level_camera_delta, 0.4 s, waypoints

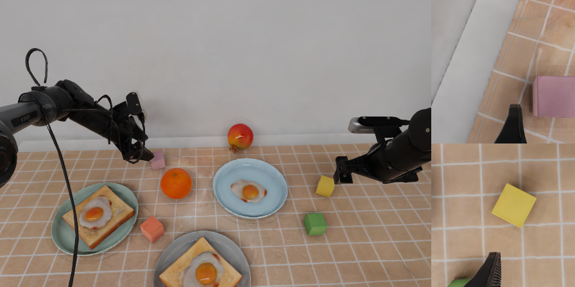R 313 435 366, 0 92 39, 100 -1 2, 96. L -175 469 495, 52 82 25, 36 6 -93, 63. Camera 544, 0 68 73, 100 -1 0

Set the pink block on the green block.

R576473489515524500501 L504502503499504497499
